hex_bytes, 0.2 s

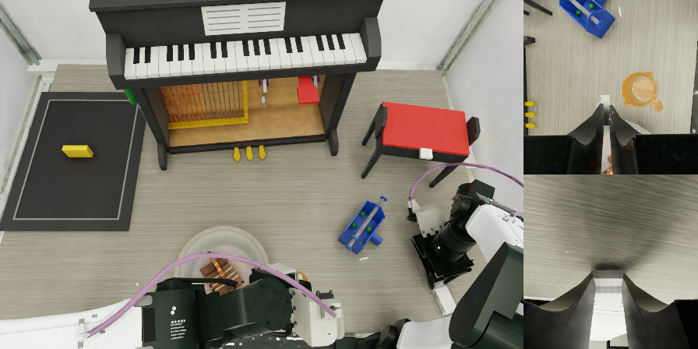R 392 810 137, 3 99 -14, 96 1 27, 28. L 62 628 108, 74 58 35, 6 46 -89, 8. Camera 826, 1 90 43, 100 -2 0

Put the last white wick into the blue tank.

800800800800800800FFF88E7BF91E8DA8866A6FFF
